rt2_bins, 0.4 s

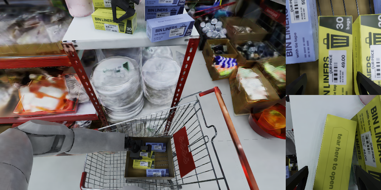R 552 323 61, 4 55 -83, 95 24 21, 69. L 375 188 -728, 13 -39 -91, -97 -24 -4, 72. Base. Head 21 53. Camera 134 79 254, 56 22 -80, 36 -93 -1

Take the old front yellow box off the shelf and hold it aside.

0 129 127 112 127 129 128 59 128 127 125 128 128 128 54 128 128 128 128 128
